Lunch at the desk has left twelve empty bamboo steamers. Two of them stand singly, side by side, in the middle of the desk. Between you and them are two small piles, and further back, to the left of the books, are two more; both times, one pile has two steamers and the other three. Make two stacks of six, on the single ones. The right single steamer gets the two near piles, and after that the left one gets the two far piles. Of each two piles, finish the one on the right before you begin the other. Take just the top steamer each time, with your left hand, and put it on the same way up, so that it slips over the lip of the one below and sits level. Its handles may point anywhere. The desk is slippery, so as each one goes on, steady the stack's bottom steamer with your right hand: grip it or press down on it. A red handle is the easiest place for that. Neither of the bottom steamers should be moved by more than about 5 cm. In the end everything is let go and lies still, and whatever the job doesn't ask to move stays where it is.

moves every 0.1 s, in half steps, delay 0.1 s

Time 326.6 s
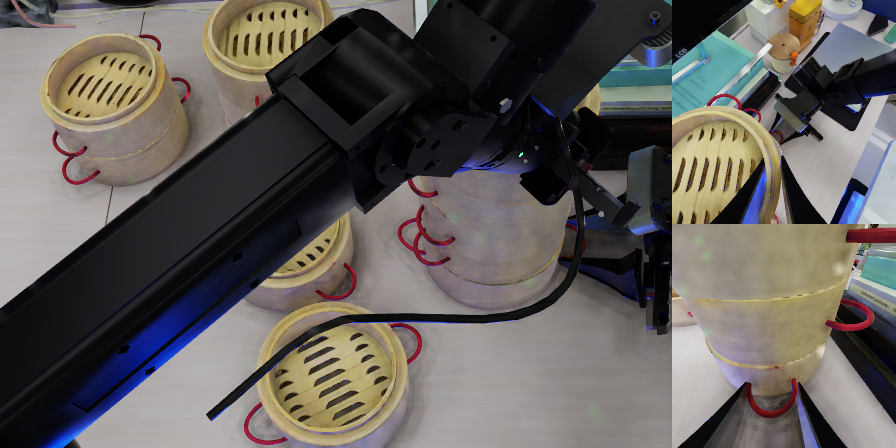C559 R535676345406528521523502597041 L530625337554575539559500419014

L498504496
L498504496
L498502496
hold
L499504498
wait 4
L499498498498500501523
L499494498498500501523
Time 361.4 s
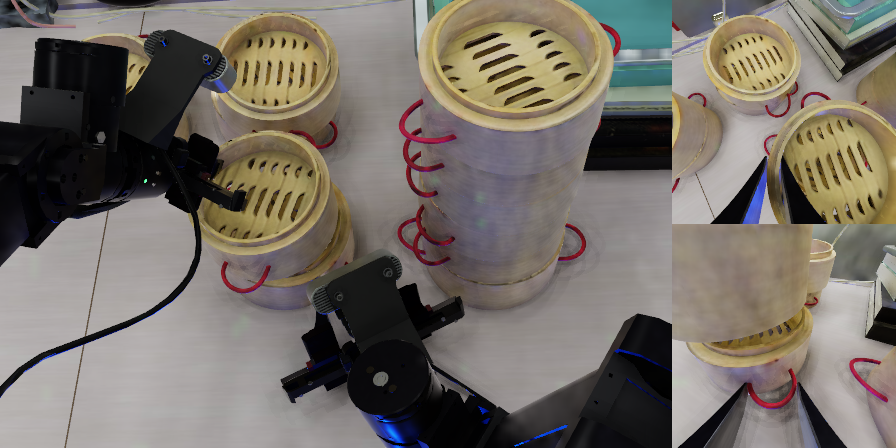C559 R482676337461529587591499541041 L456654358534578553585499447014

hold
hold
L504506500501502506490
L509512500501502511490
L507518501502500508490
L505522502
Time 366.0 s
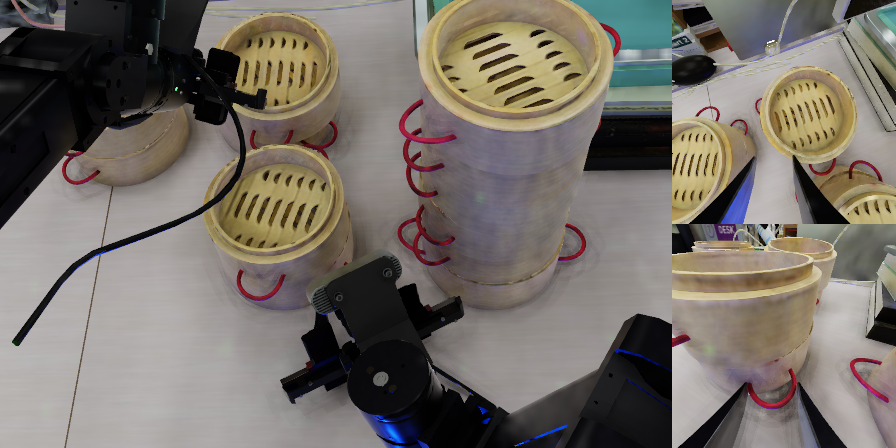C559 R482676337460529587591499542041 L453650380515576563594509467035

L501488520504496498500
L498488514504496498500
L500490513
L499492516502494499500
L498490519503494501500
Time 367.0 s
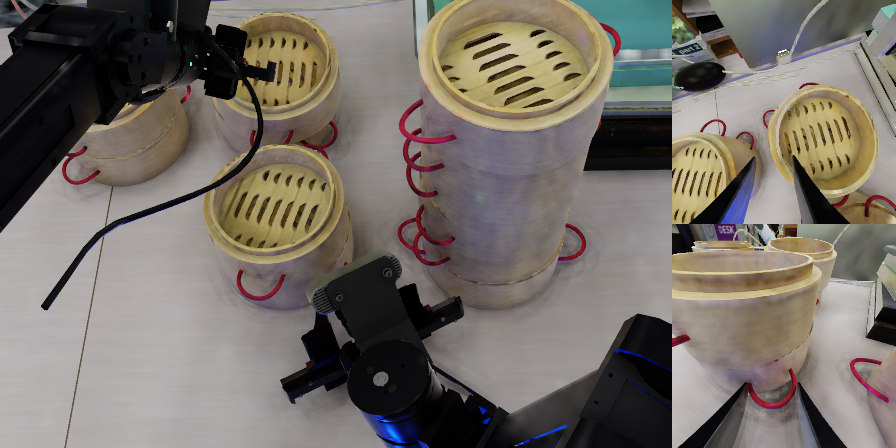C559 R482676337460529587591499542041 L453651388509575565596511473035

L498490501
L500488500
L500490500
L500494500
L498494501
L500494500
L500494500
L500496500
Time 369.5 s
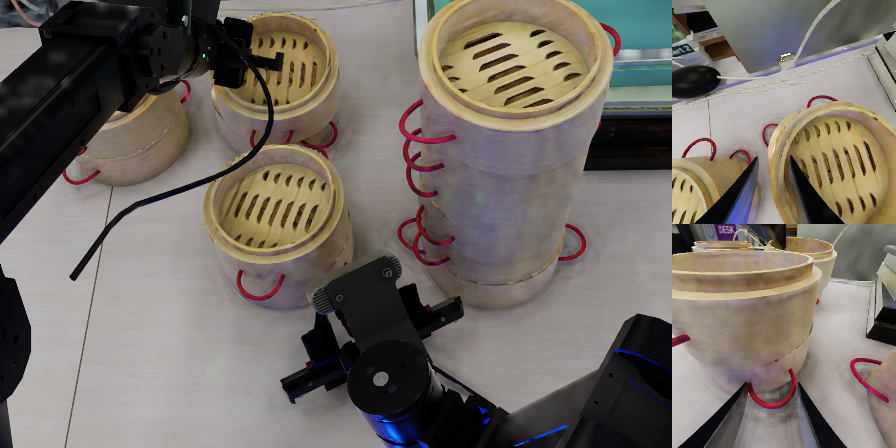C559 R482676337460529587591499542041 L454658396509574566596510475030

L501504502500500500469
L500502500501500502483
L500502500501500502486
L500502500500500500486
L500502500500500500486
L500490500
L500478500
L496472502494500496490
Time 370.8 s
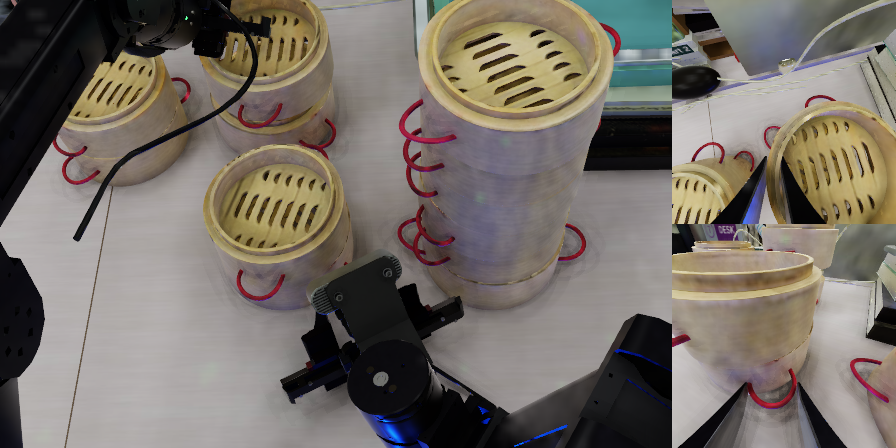C559 R482676337460529587591499542041 L453652398514579560597503474014

L505496496
L506492499
L506492499
L506492499
L504492498
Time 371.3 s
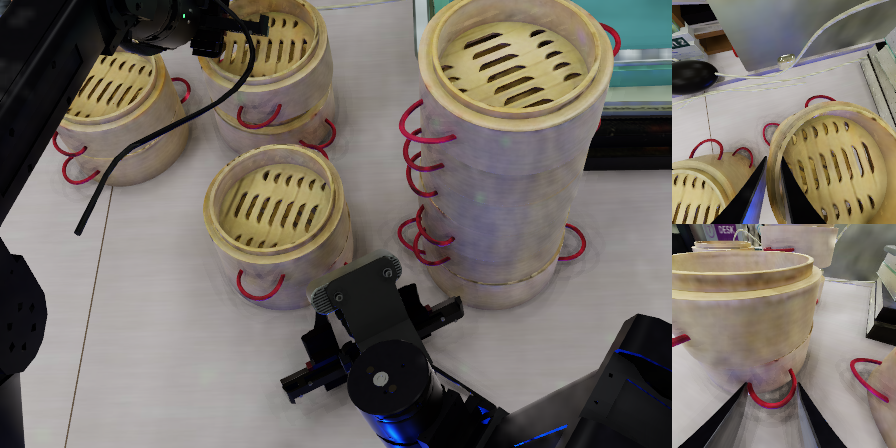C559 R482676337460529587591499542041 L452652397515580558597501474014

L502494499
L500496500
L500496500
L500496500
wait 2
L498486492
L496474482
L494464465
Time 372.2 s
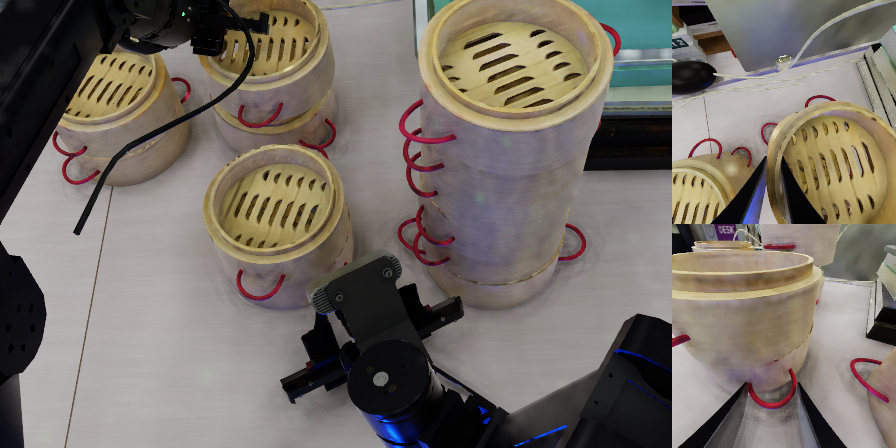C559 R482676337460529587591499542041 L453650396515580558597500474014

L493464454
L496466442500504500490
L500470436
L504482458
L505488455500504500490
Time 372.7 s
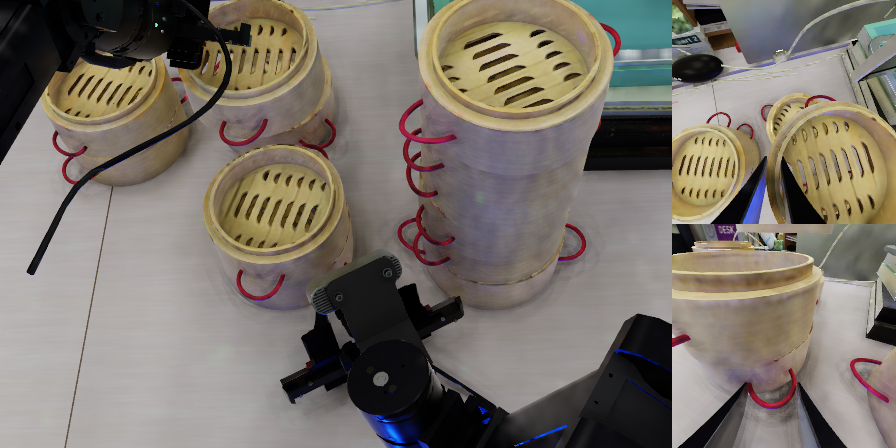C559 R482676337460529587591499542041 L451641384516580558596500473014

L506494439498506501490
L505492451
L507494450503506501490
L507506437501506502490
L506504453
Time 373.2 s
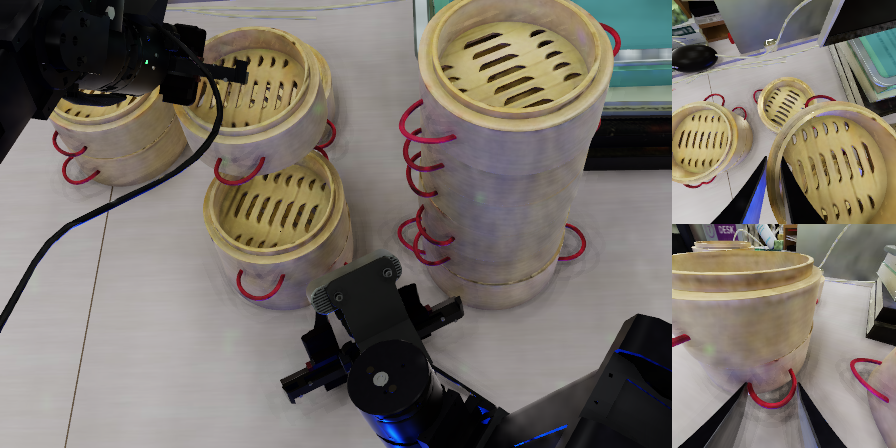C559 R482676337460529587591499542041 L452639371518580557595499470014

L507506459503504501490
L505516451503504501490
L503514461
L503510474503504501490
L503516474
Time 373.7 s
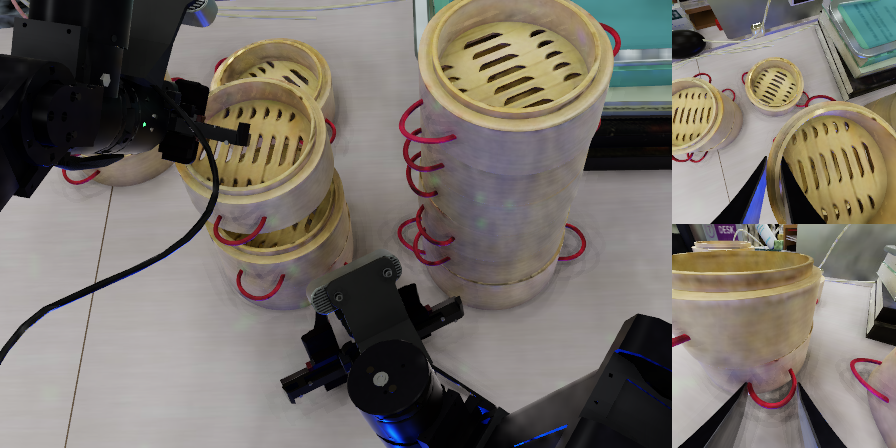C559 R482676337460529587591499542041 L454640359521580556594499467014

L502516477
L505514491
L505518502
L504522503
L502522504
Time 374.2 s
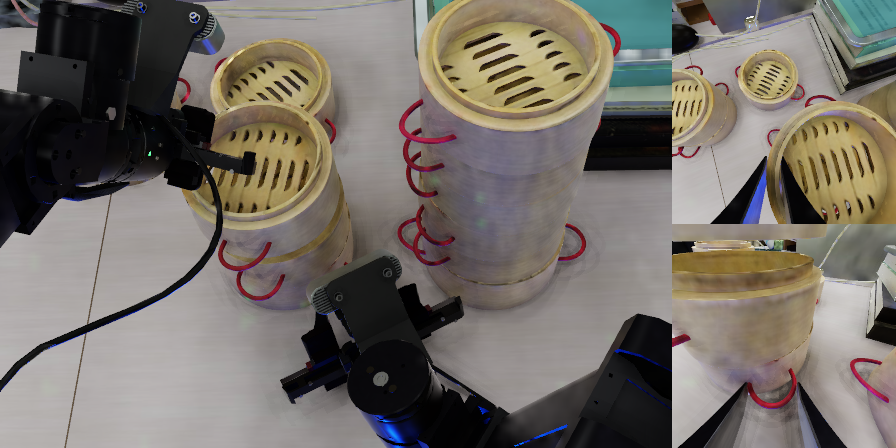C559 R482676337460529587591499542041 L455643356522580556594499465014

L499522503
L500522504
L501522506
L502522508
L501520506
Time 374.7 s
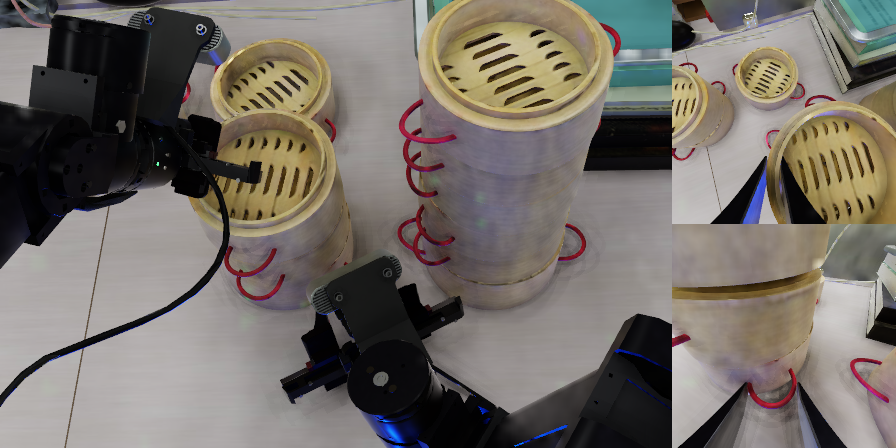C559 R482676337460529587591499542041 L456646356522579557594499465014

L500516504
L499512503
L499510503
L498510501
L498510501
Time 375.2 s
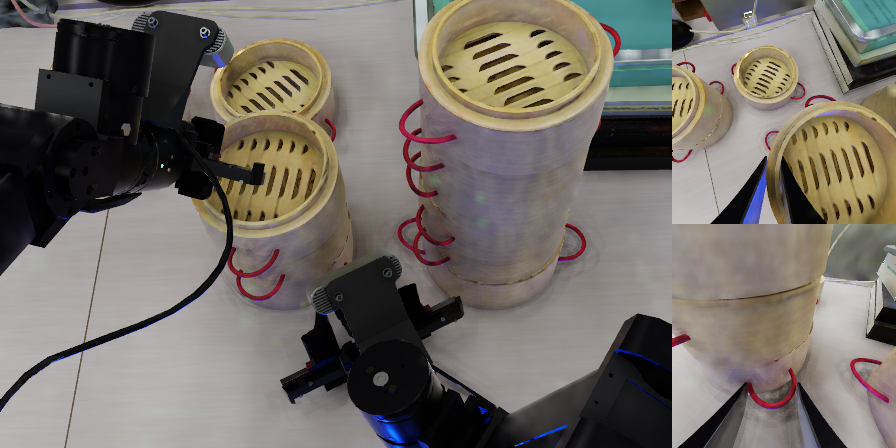C559 R482676337460529587591499542041 L456647356522579557594499465014

L498508501
L498504501
L500502500
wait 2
L500500500498502501517
L500496500498502501517
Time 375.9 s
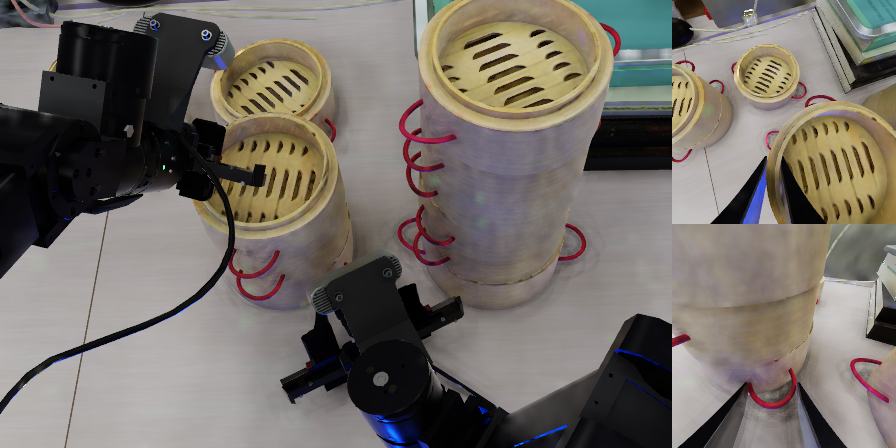C559 R482676337460529587591499542041 L456648356521580557594500466015

L499490498498502501514
L499486498
L496474493
L496462487
L490454476
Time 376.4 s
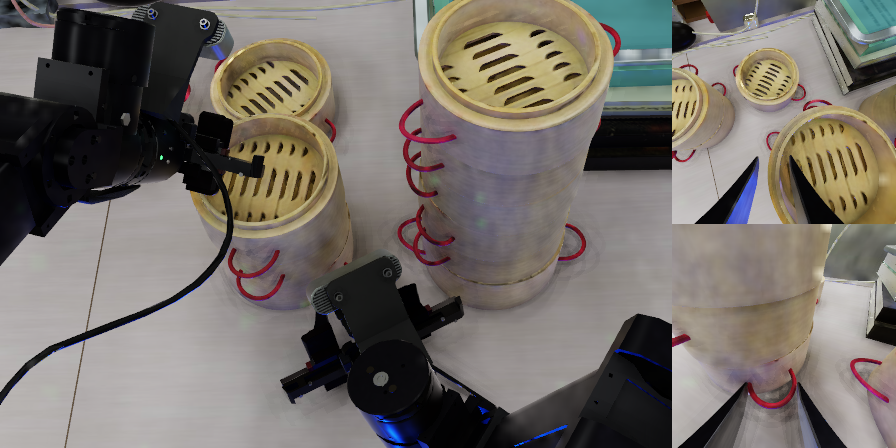C559 R482676337460529587591499542041 L456645357521580557594500465030

L488450470
L487464482498494501500
L488476497496490502500
L487492515494482501500
L487504529494476501500
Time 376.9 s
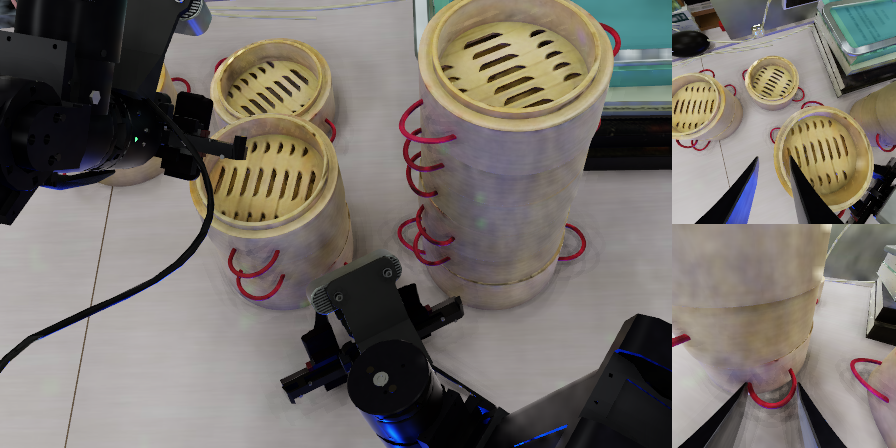C559 R482676337460529587591499542041 L454636355519580558595500469030

L486518540492472502500
L488524548493468504500
L489530554495466503500
L490536556494464501500
L491540558496464500500
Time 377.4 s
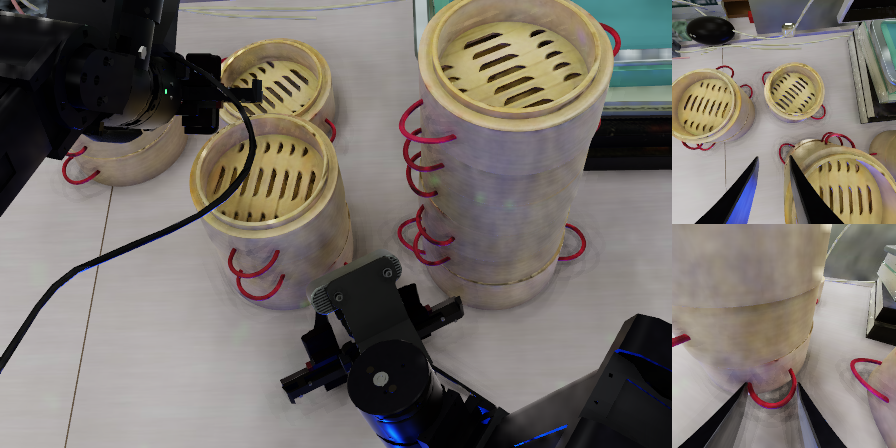C559 R482676337460529587591499542041 L452640365506582557599500489030

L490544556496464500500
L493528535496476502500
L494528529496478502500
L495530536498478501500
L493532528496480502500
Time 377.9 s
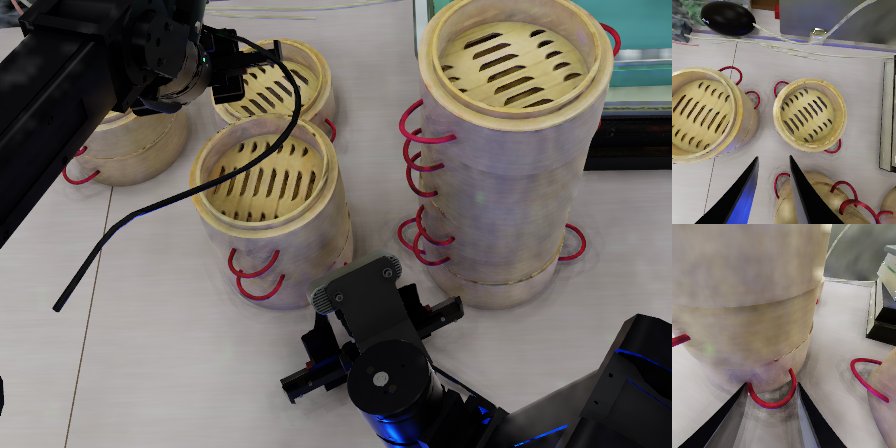C559 R482676337460529587591499542041 L452650378493584555599500513030

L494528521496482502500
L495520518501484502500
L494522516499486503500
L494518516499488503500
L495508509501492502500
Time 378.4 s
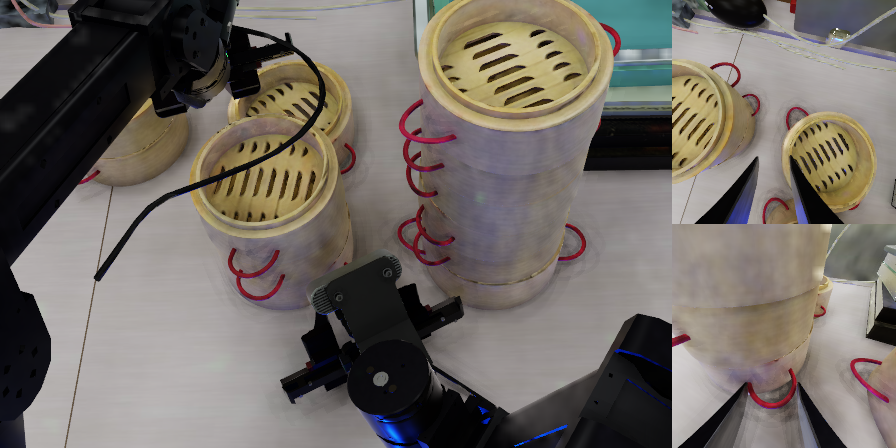C559 R482676337460529587591499542041 L452658384486584552597500525030

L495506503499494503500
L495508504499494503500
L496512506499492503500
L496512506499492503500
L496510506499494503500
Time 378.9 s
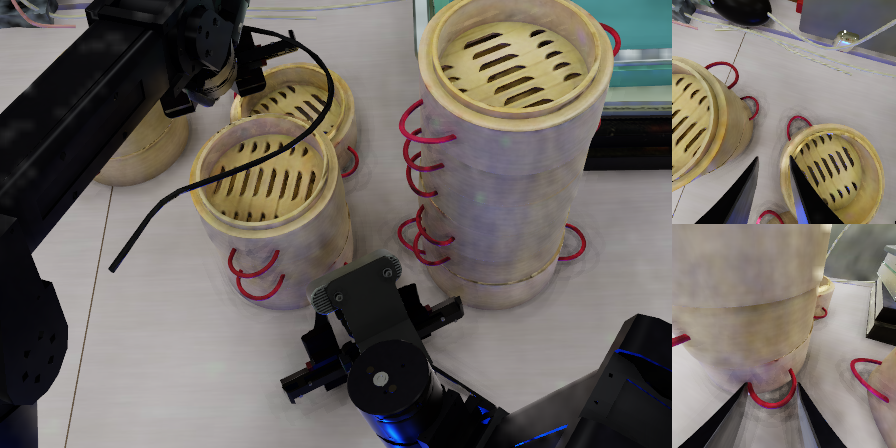C559 R482676337460529587591499542041 L452660386484584552595500530030

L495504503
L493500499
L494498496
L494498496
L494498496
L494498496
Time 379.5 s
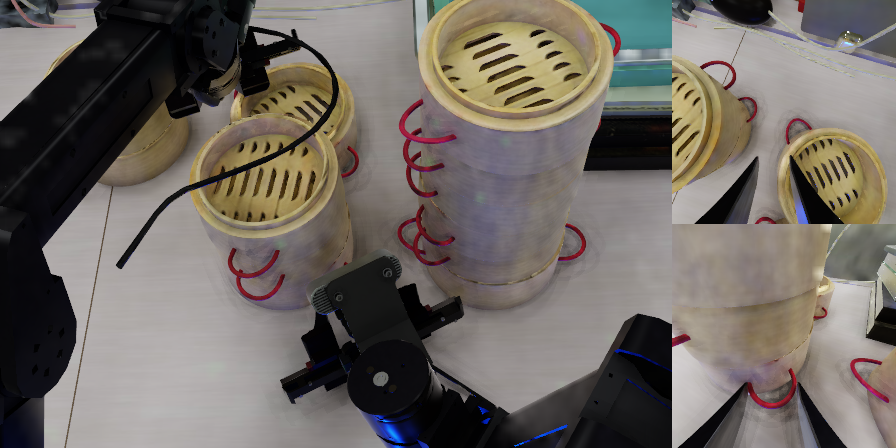C559 R482676337460529587591499542041 L452662387483584552595500531030

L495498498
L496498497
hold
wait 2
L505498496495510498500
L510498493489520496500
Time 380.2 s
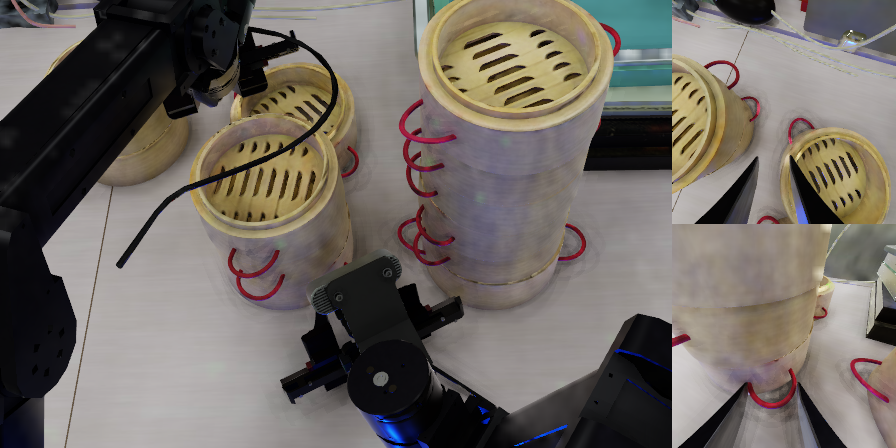C559 R482676337460529587591499542041 L452662387482584551595501531030

L515498490487526495500
L517500489487530495500
L517504489487528495500
L515502490486526498500
L517504489486528498500
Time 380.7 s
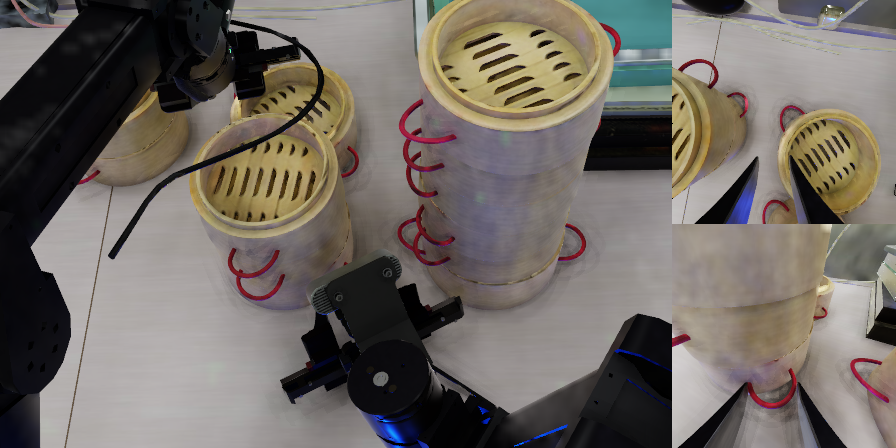C559 R482676337460529587591499542041 L454660385493589545599501514030

L513506489488520499500
L508506494493510499500
L504506498
L504506500
L504504500
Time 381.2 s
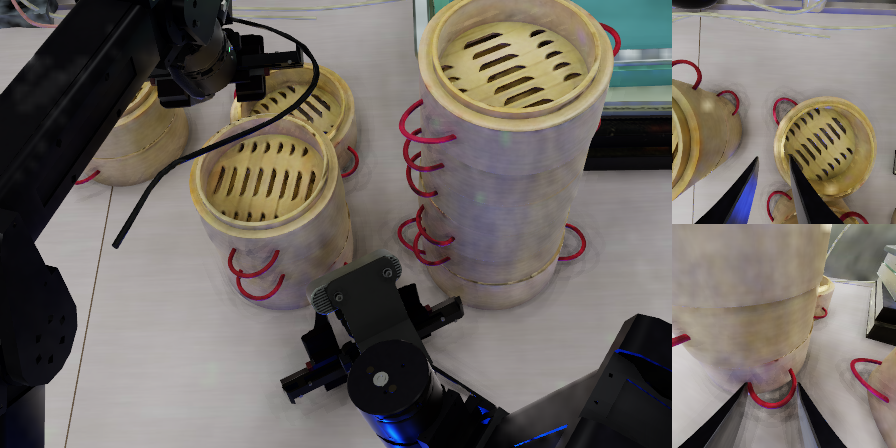C559 R482676337460529587591499542041 L455661384497591541600502504030

L504504500
hold
hold
hold
hold
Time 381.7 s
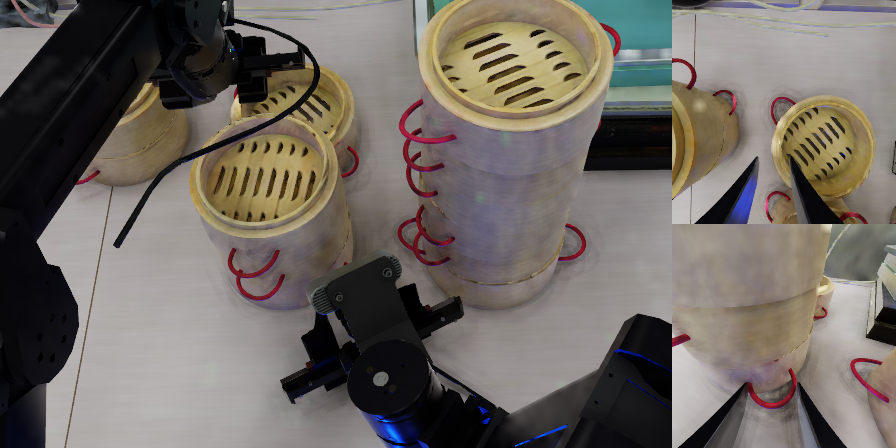C559 R482676337460529587591499542041 L456661384498591540600501504030

hold
L501516502
L499530503
L500540504
L501536506
L501530506
L500522504
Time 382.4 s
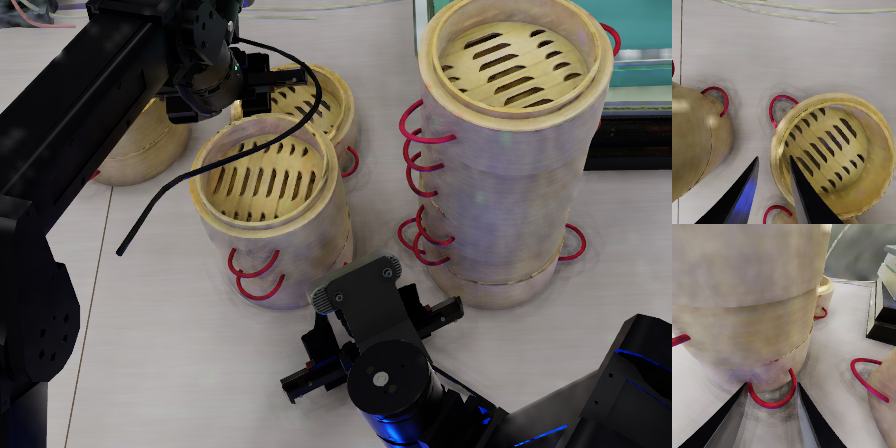C559 R482676337460529587591499542041 L456668384498592540600501504030

L502518504
L501516502
L501514502
L501508502
L501504502
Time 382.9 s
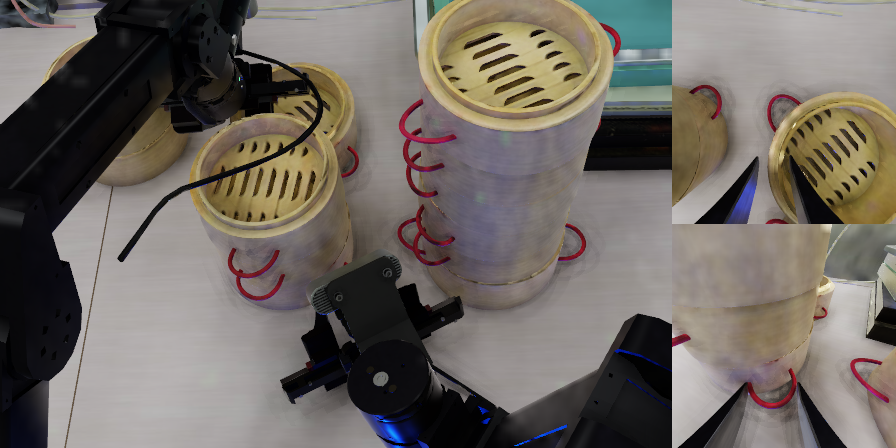C559 R482676337460529587591499542041 L456672384498592540600501504030

hold
hold
hold
hold
hold
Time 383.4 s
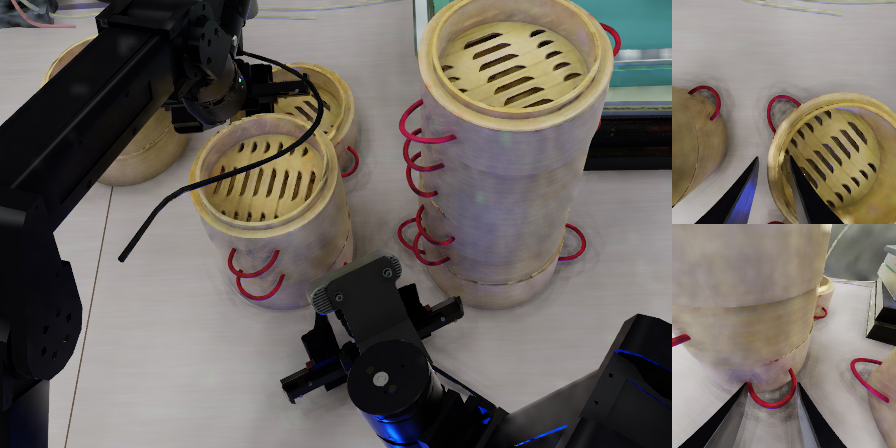C559 R482676337460529587591499542041 L456672385498591540600501504030

L500502500500500500469
L500500500500500500469
L500500500500500500483
L499500498500500500487
L499500498500500500487
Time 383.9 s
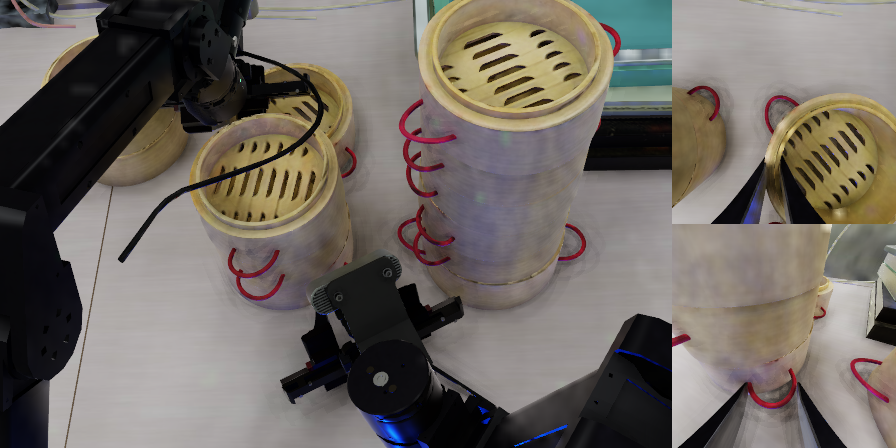C559 R482676337460529587591499542041 L456672385498591541600500503013

L499500498500500500487
L500492500
L500484500
L499486498
L499488503
L500490504
L500490504
L500490504
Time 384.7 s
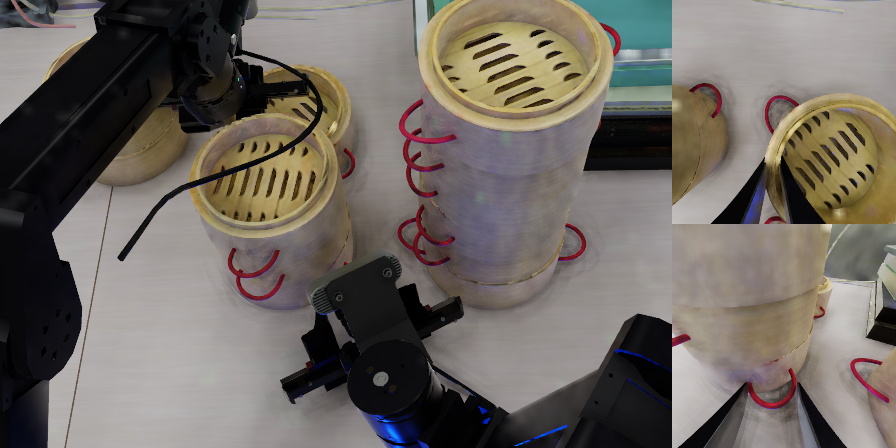C559 R482676337460529587591499542041 L456671384498592539600501503013

L502492504
L502492504
L502492504
L502494504
L501496502
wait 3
L495492522500492500490
L489484546500484500490
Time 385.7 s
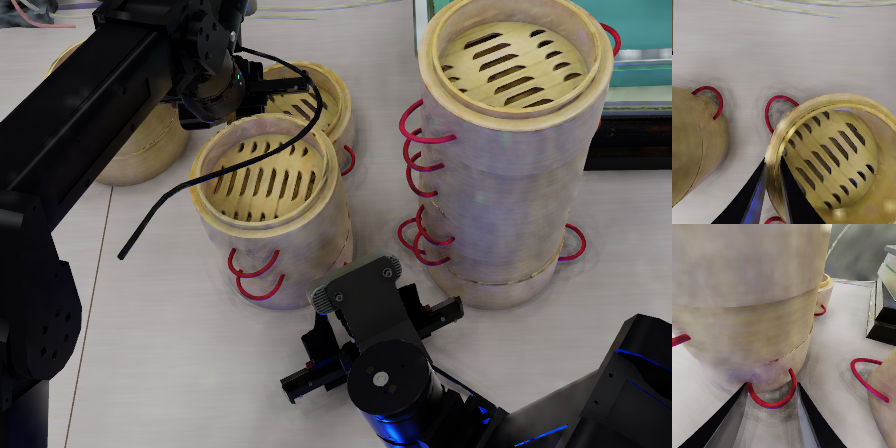C559 R482676337460529587591499542041 L456670385498591541600500504013

L479476535498478501490
L472474511494478501490
L473456491494480501490
L471448481495482503490
L462442467495484503490
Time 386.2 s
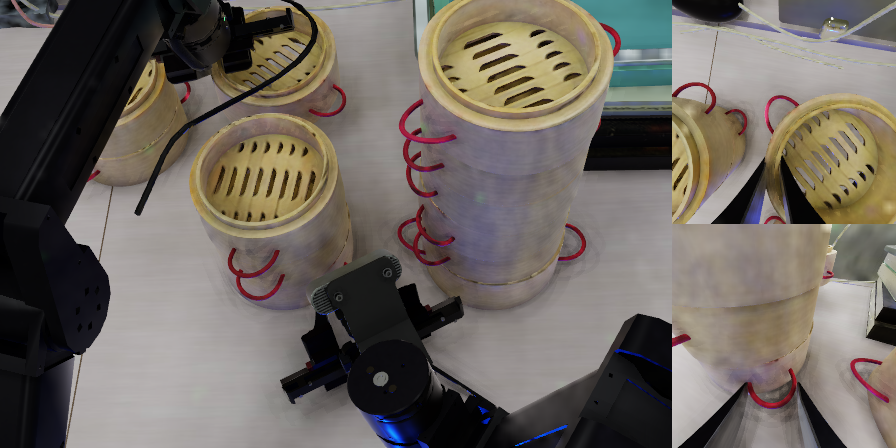C559 R482676337460529587591499542041 L452659392493591542598499517013

L457440461495486503490
L446432457496488502490
L438422459498488501490
L432426457498492501490
L432436453
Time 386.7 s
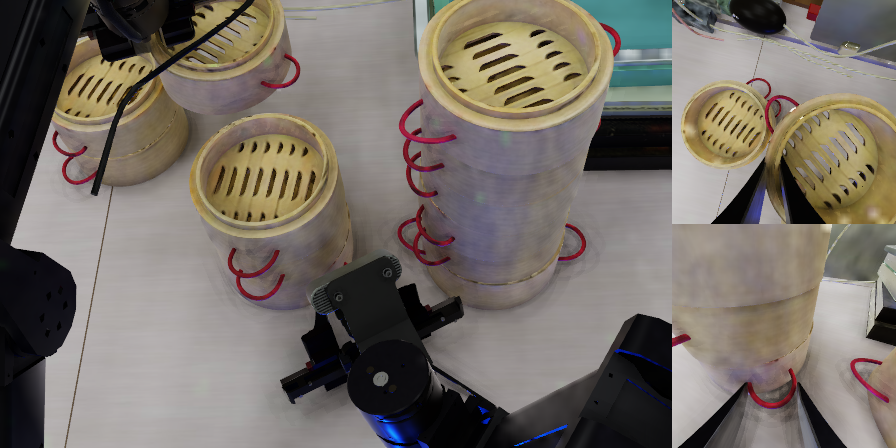C559 R482676337460529587591499542041 L441642384489591540596500527013

L450442449496504500490
L467448442496510500490
L496458437496516500490
L516464437498518501490
L535478440498520501490
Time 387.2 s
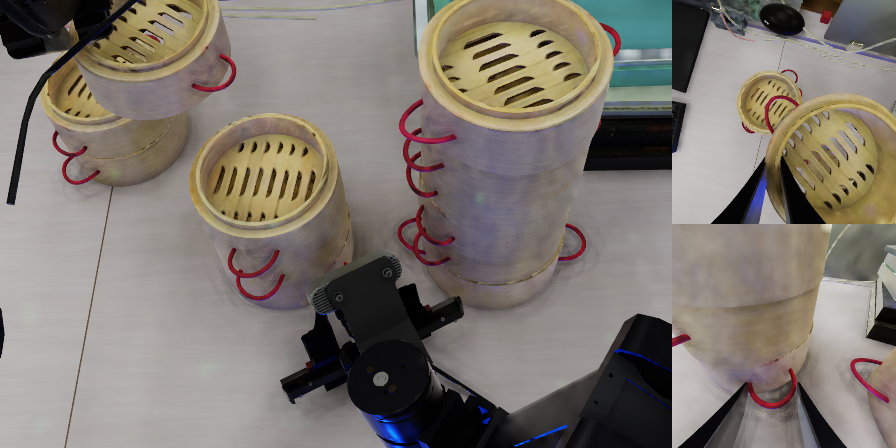C559 R482676337460529587591499542041 L432627371490591540597500523013

L548486443500522500490
L534496465499516498490
L536502469499516498490
L544512463500516500490
L541510469500514500490
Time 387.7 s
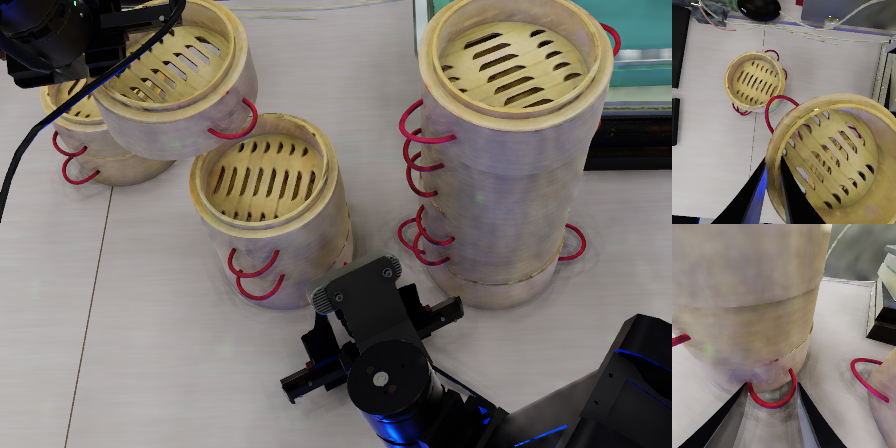C559 R482676337460529587591499542041 L440624360496591540600500510013

L541514475500514500490
L540524474500514500490
L534522479498510501490
L529520486500508500490
L522526487500508500490
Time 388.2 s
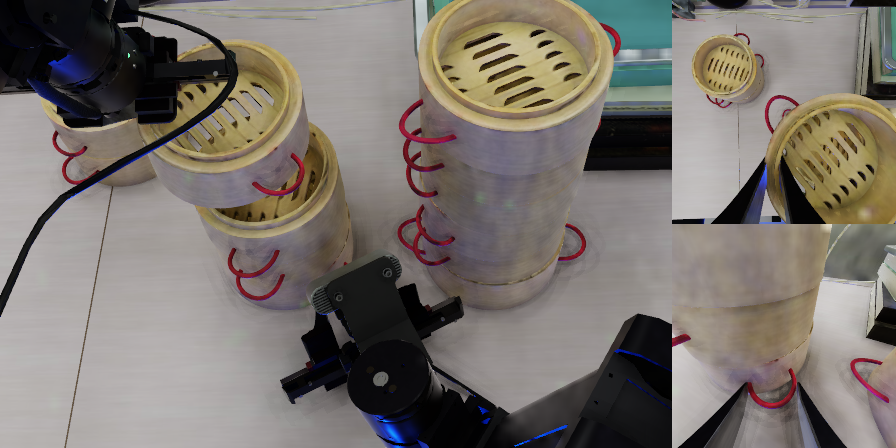C559 R482676337460529587591499542041 L450628353500591540600500499013

L522526487500508500490
L518520496
L512518501
L507520501
L504520500
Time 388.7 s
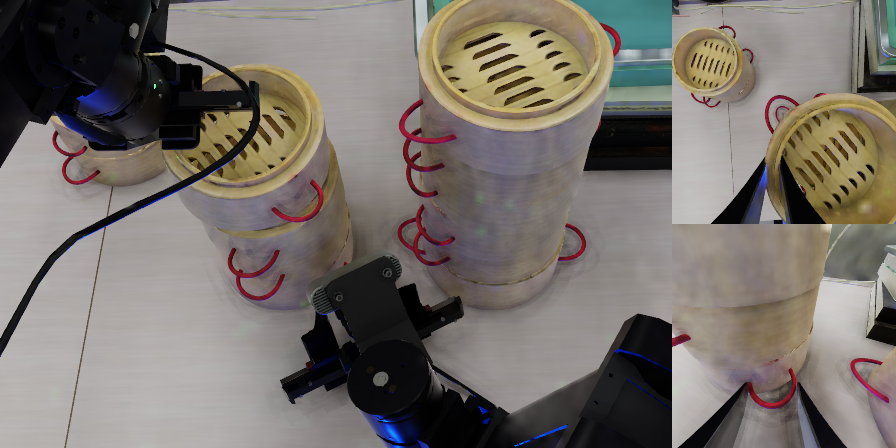C559 R482676337460529587591499542041 L453632351502591541600500495013

L503518501
L504518503
L504518503
L504518505
L504514503
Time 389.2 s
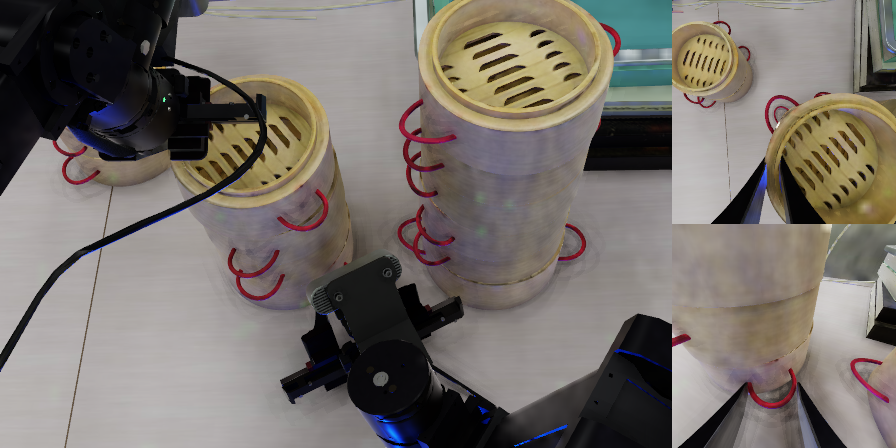C559 R482676337460529587591499542041 L454636351502591541600500494013

L503510501
L503508501
L500506500
L500506500
L500506500
L500506500
L500504500
L501504502
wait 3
L500500500500500500524
L500496500500500500524
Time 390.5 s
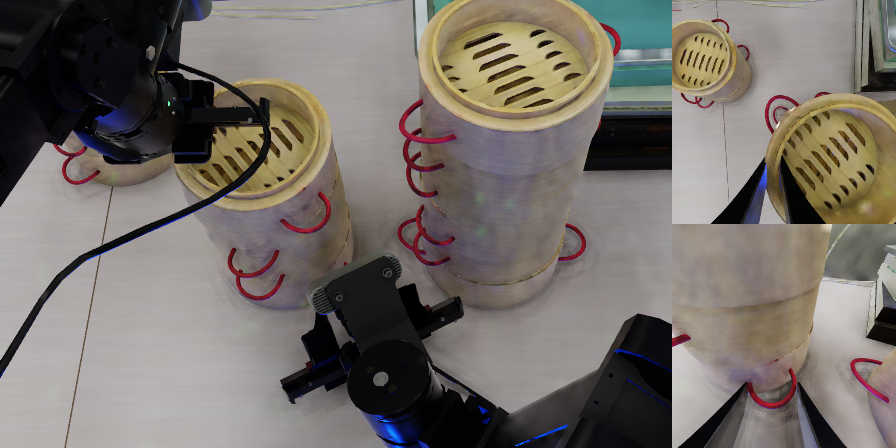C559 R482676337460529587591499542041 L454637351502591541600500495013

L500490500498500501518
L499486498
L497474490
L496464482
L496456473
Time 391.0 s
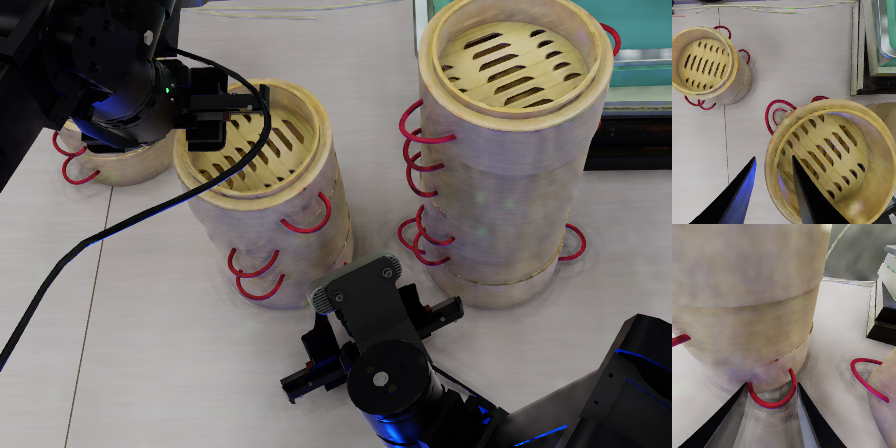C559 R482676337460529587591499542041 L455633352502591542600500495035

L496456464
L481466476501498502500
L467476492
L451496513505498502500
L443508525507500501500
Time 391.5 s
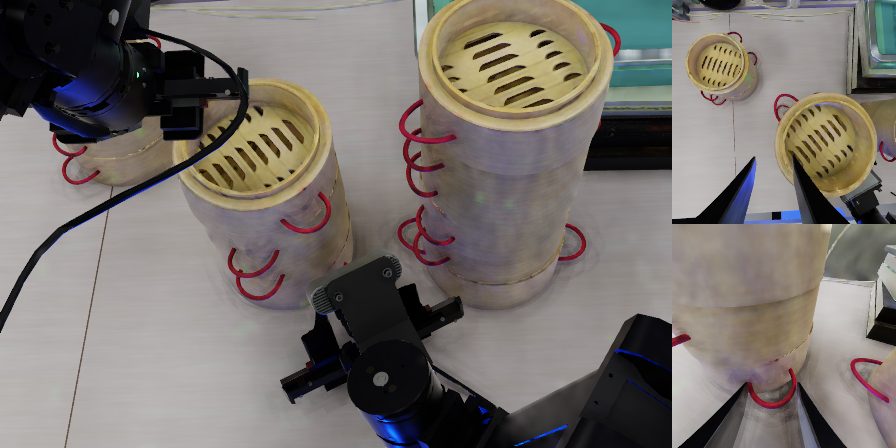C559 R482676337460529587591499542041 L451626349502590543600500497035

L444514536511502499500
L444518541511502499500
L459514534509502500500
L459516535509504500500
L455524540509504500500
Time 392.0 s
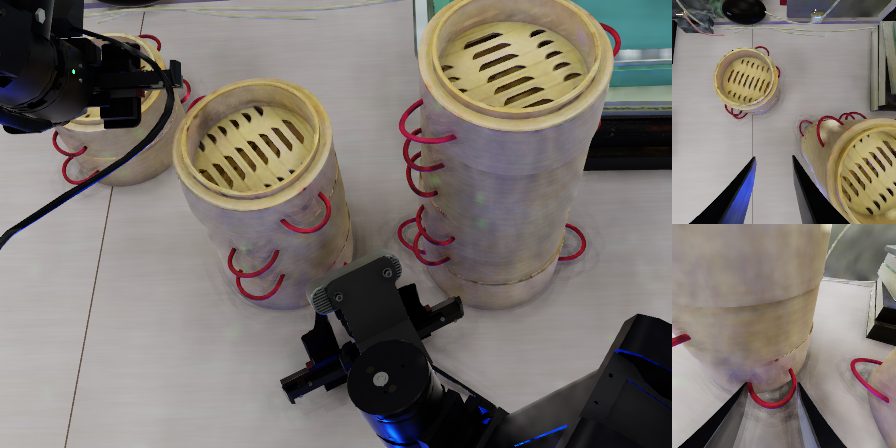C559 R482676337460529587591499542041 L439630356500588548600500499035

L451528542509502500500
L454526543509502500500
L455526544509502500500
L452528543509502500500
L452530543509502500500
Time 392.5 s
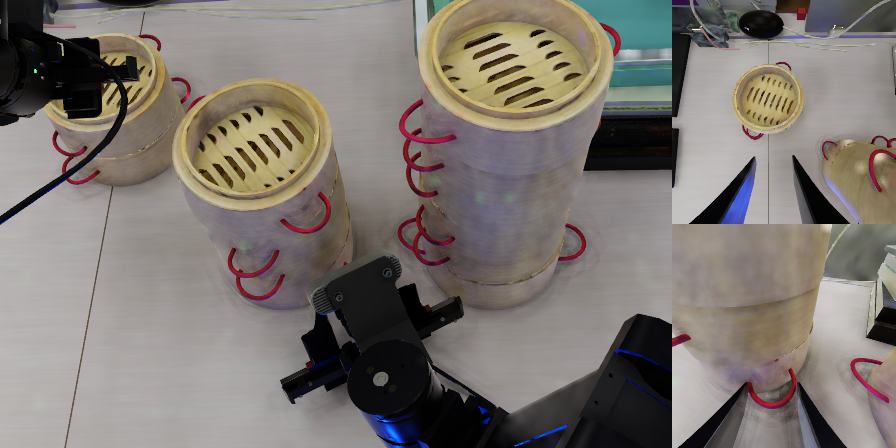C559 R482676337460529587591499542041 L427637366500584554600500500035

L453530545511502499500
L459526540509502500500
L464522535509502500500
L471518532506504499500
L475514526506502499500
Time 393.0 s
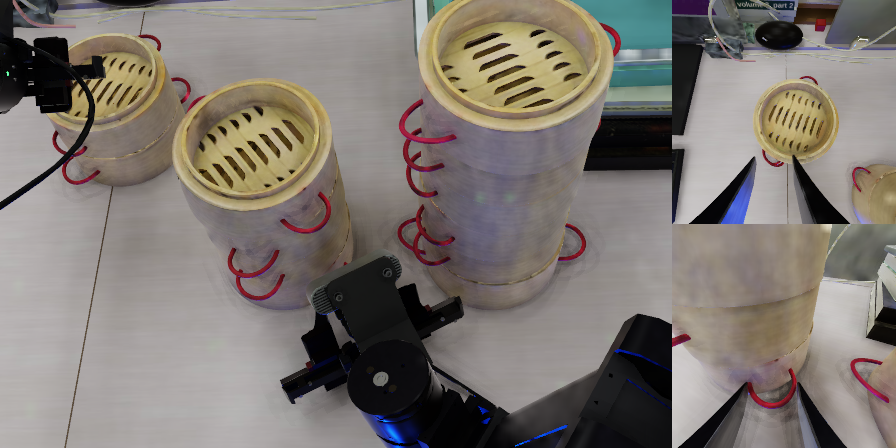C559 R482676337460529587591499542041 L415645377499580559600500501035

L481510520
L489502514
L490504512
L490500512504504500500
L490500512
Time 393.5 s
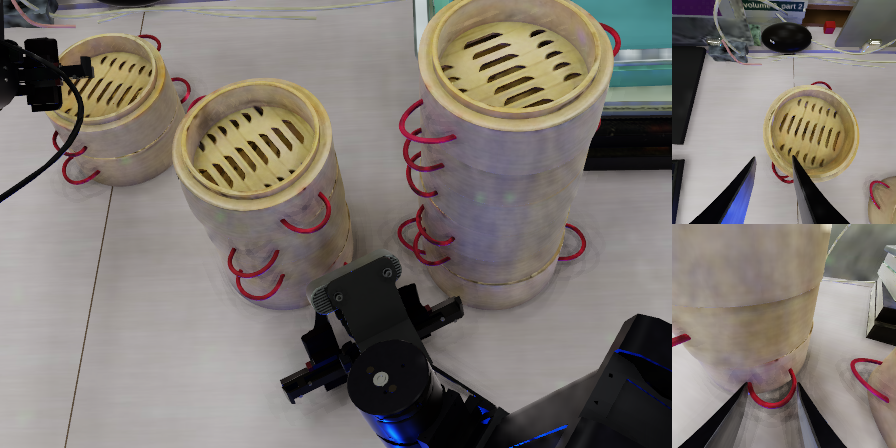C559 R482676337460529587591499542041 L411649381499579561600500501035

L490502512
L491506509
L489502510504502498500
L495498507
L497496504
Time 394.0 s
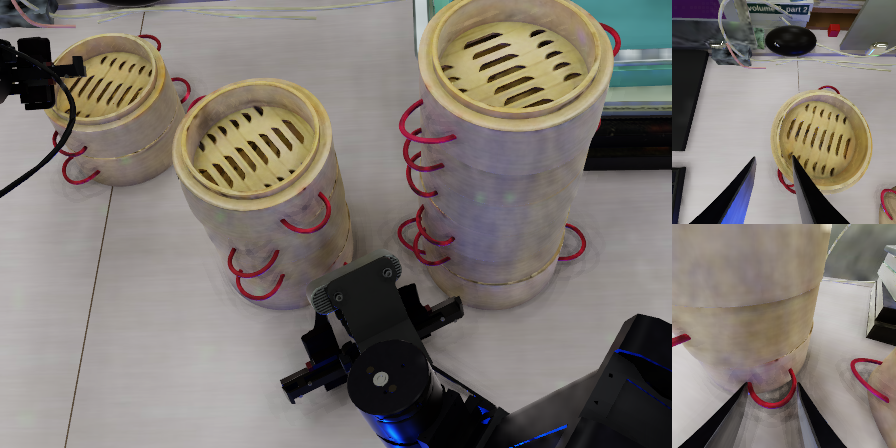C559 R482676337460529587591499542041 L409650383500578563600500501035

hold
hold
hold
L503514510
L503530519
L503544530
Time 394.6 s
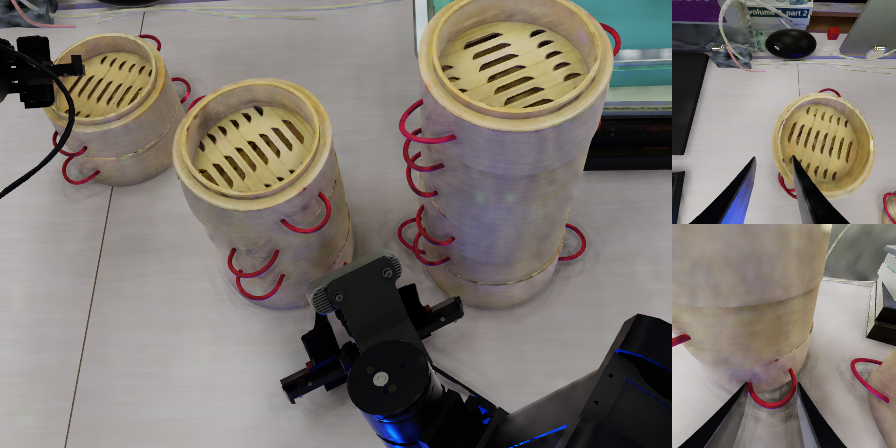C559 R482676337460529587591499542041 L409652384500578563600499500035

L504542531
L503528525
L503512521
L501508520
L500506513501500502494
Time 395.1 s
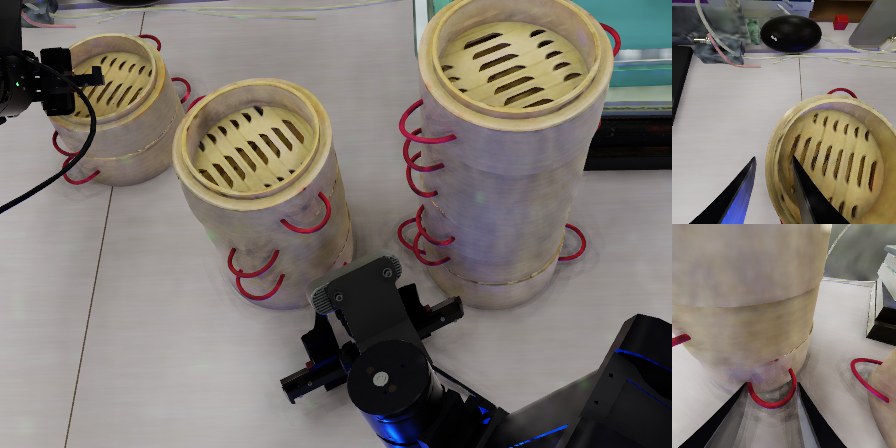C559 R482676337460529587591499542041 L409661389501578563600499499035

L500500504501498502494
L501496502
hold
hold
L500496500
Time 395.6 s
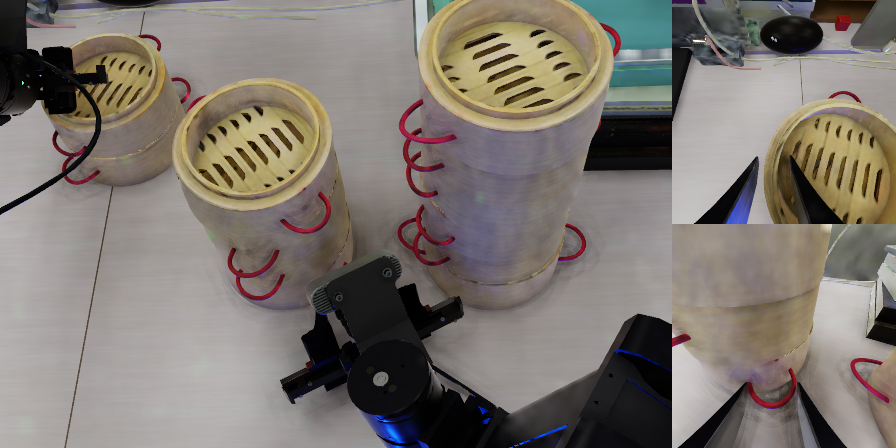C559 R482676337460529587591499542041 L409661390500578563600500500030

L500496500500500500469
L500496500500500500469
L500498500500500500484
L500498500500500500485
L500498500500500500485
